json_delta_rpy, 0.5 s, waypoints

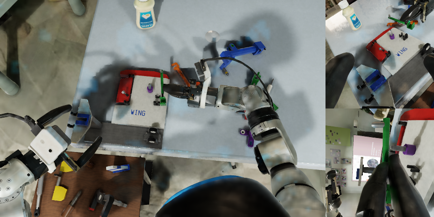R 367 -62 71, 52 84 -15, 5 -21 -98, 6. L 306 139 166, 51 -78 -36, -86 -43 -29, 78. Camera 111 33 661, 33 -11 -94, -32 -95 0

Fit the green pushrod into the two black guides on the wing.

{"right": {"rotation": {"roll": 0.0, "pitch": 0.1, "yaw": 0.0}, "grip": 0.00}, "left": {"position": {"x": 54.6, "y": -43.7, "z": 7.9}, "rotation": {"roll": -22.8, "pitch": 9.6, "yaw": 18.8}}}
